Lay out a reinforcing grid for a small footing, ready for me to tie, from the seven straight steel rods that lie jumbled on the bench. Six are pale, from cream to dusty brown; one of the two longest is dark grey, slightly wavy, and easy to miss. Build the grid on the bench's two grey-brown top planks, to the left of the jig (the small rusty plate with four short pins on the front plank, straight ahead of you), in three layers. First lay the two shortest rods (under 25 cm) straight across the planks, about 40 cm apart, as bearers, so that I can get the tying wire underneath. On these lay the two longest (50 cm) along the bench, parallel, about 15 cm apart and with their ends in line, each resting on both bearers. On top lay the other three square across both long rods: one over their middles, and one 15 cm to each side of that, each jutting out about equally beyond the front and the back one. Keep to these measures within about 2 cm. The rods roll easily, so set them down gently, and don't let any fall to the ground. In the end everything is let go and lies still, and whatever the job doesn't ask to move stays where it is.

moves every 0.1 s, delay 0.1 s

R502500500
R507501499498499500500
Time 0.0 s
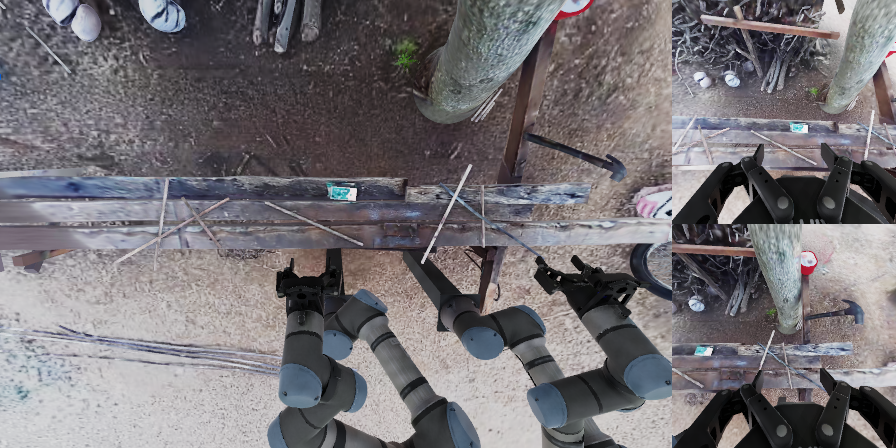C602 R640689189498589545600501502088 L487687189502588547600497503088

R516502498495498499500
R526503497492497499500
R536503495489497500500
R546503492487496501500
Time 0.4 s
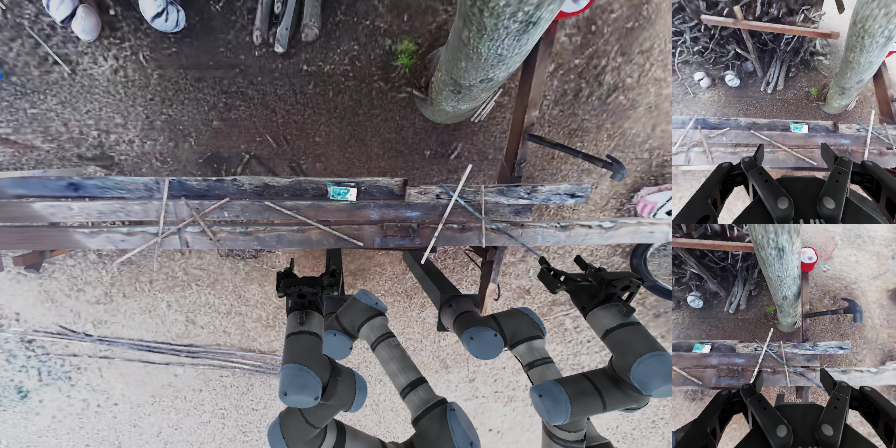C602 R644690188498591542600500503088 L487687189502588547600497503088

R556503490485495504500
R564503487485494506500
R571502484486494510500
R576501481488494513500
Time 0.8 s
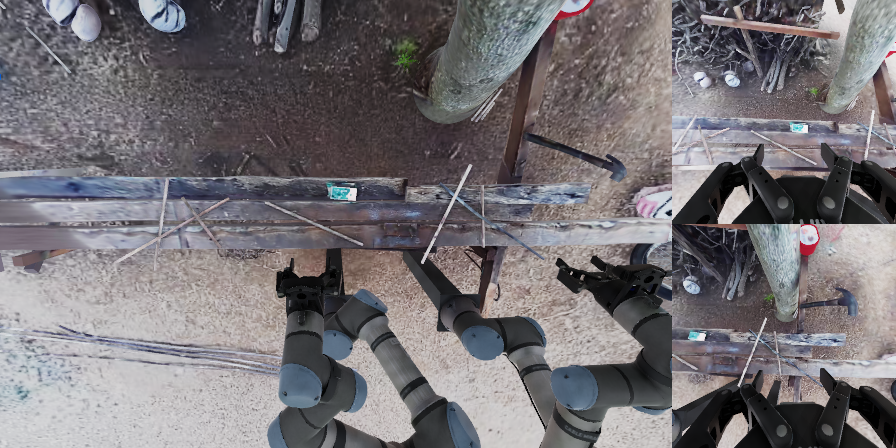C602 R656691187495595531600503507088 L487687189502588547600497503088

R581500477492495516500
R583499474496496517500
R585497471500497518500
R584496469504498518500
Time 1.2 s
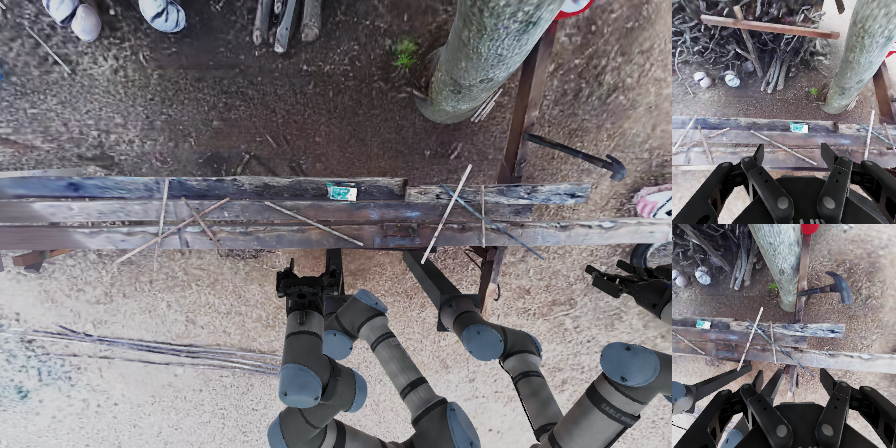C602 R675691182483596521598515511088 L487687189502588547600497503088

R581495467507500517500
R575495467509501516500
R567495469509502513500
R555495473509502510500
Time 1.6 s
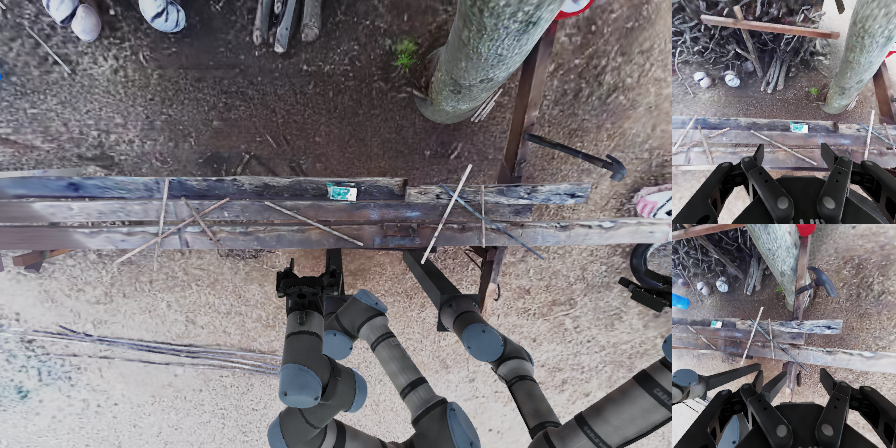C602 R694690175469592525595529512088 L487687189502588547600497503088

R541496479507502507500
R527497486505501504500
R516498492503501503500
R508499496
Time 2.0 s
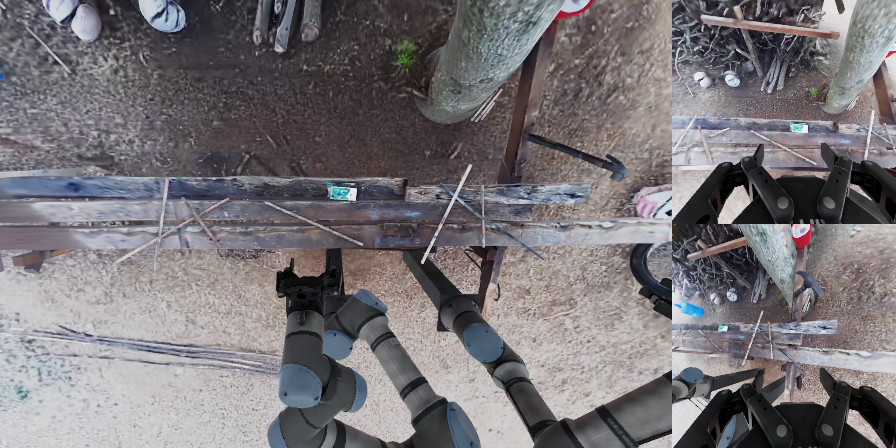C602 R705689170463588530593535513088 L487687189502588547600497503088

R504499498
R502500499
hold
hold
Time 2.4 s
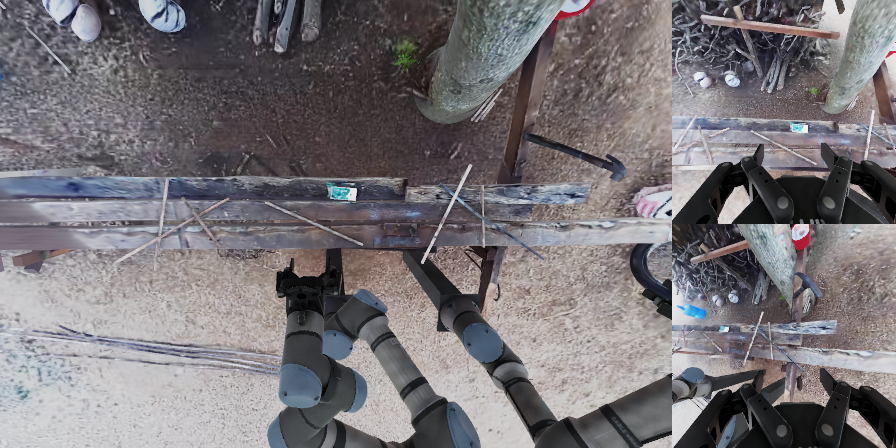C602 R707689169462587531593536513088 L487687189502588547600497503088

hold
hold
hold
hold
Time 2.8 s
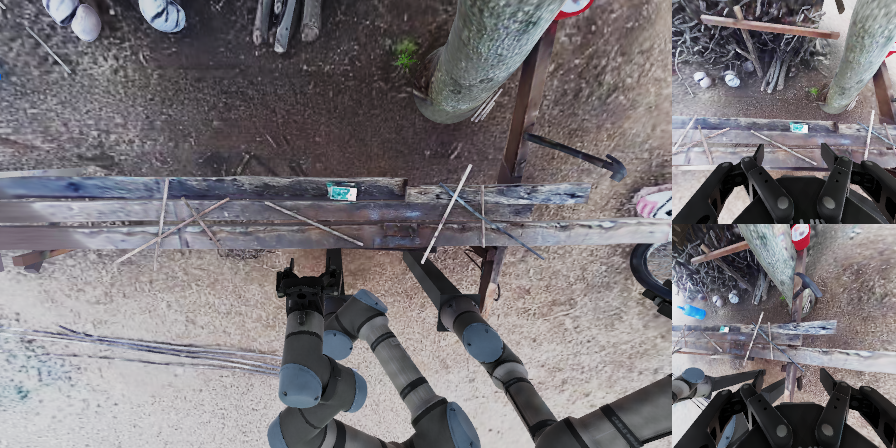C602 R707689169462587532592536513088 L487687189502588547600497503088

hold
hold
hold
L499502501
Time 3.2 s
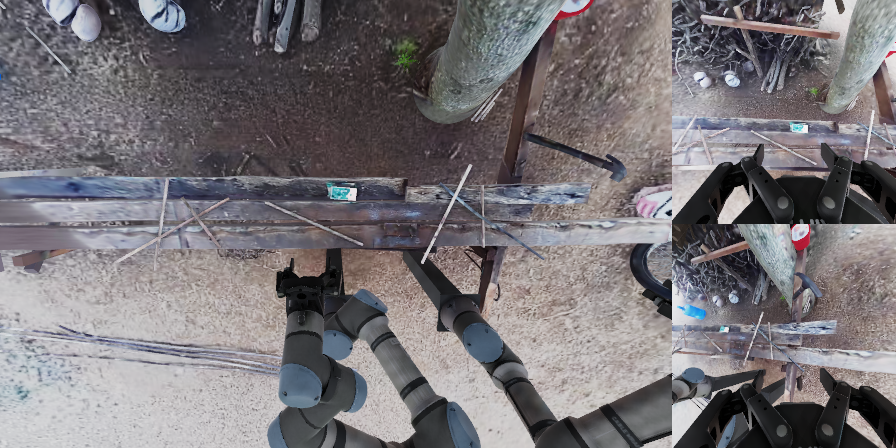C602 R707689169462587532592536513088 L487688189502588547600497503088

L497508503498497498500
L493518506497494496500
L489531510494489494500
L485545513492485491500
L483558515490480490500
L482571517488476488500
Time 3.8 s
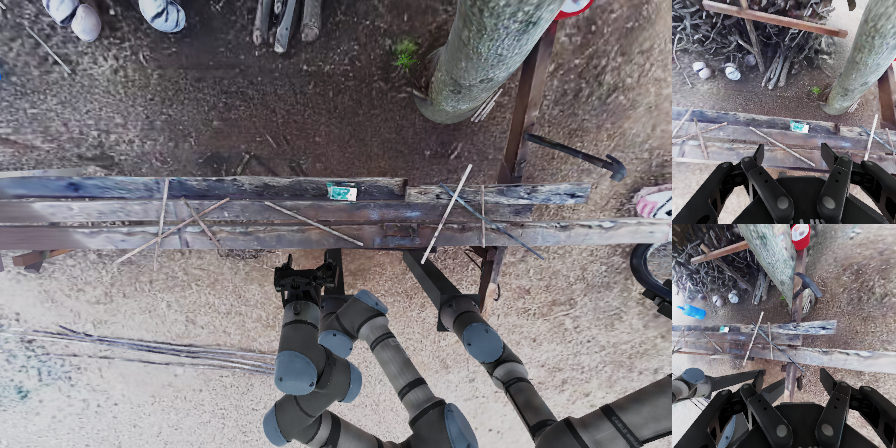C602 R707689169462587531593536513088 L485694191502590544599492511088

L483582516486473488500
L485591515484470488500
L488598512483467488500
L492603508482466489500
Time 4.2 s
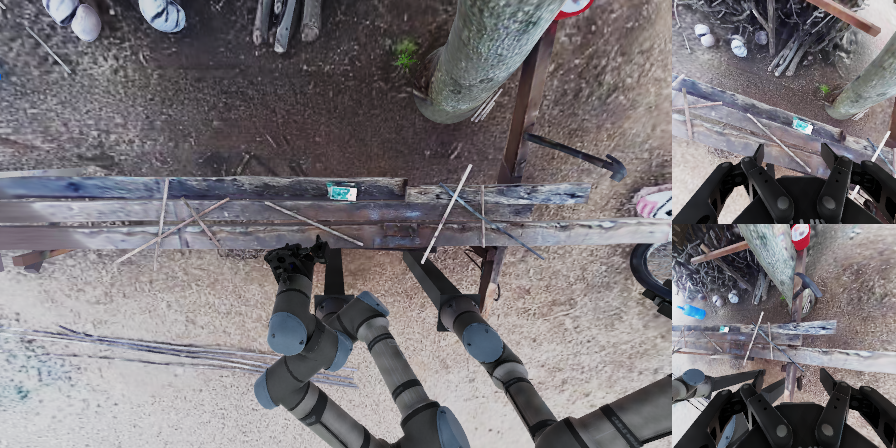C602 R707689169462587532593536513088 L480712195503594535593484533088

L496605503482465491500
L501605498482464493500
L504603493482465495500
L508599488483466496500
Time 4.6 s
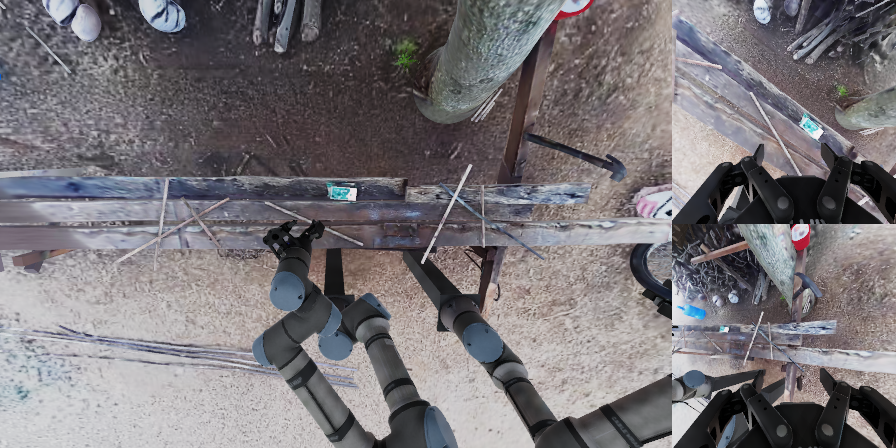C602 R707689169462587532593536513088 L479737197504598522578484560088

L510592484484468498500
L511584482485470499500
L512574480487473500500
L511562481489477501500
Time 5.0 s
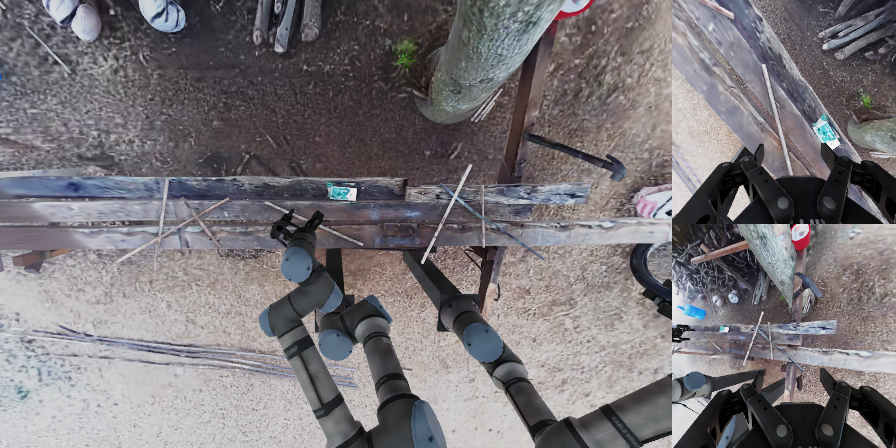C602 R707689169462587531593536513088 L481759194502600509558491581088

L510550483491482502500
L507536487494487502500
L505523491496492501500
L503513494498495501500
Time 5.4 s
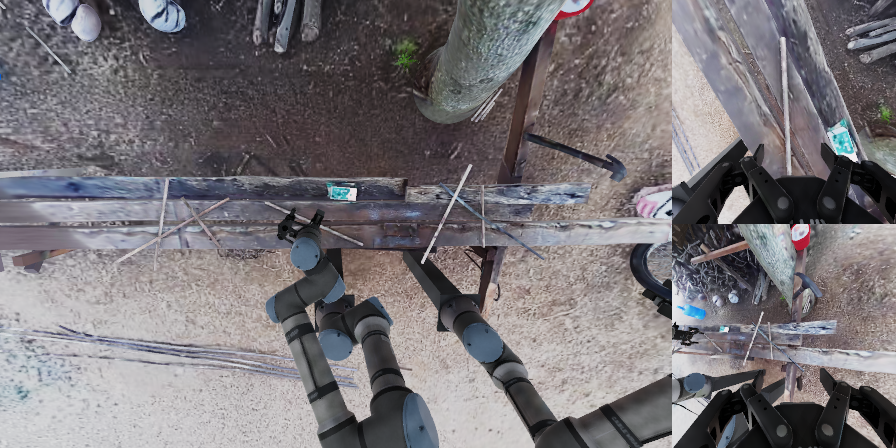C602 R707689169462587531593536513088 L483772190501600501544498590088

L502507497
L501504498
L500502499
hold
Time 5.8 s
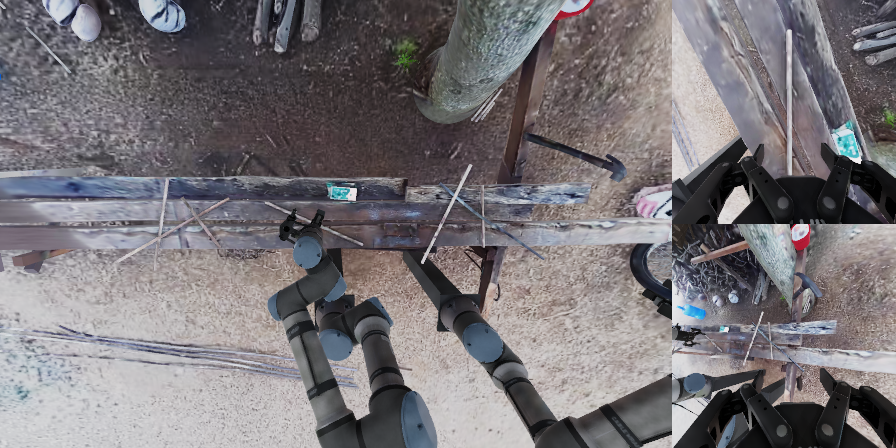C602 R707689169462587531593536513088 L484774189500600500542500591088

hold
hold
hold
L500505500500500500460
L501509500500500499460
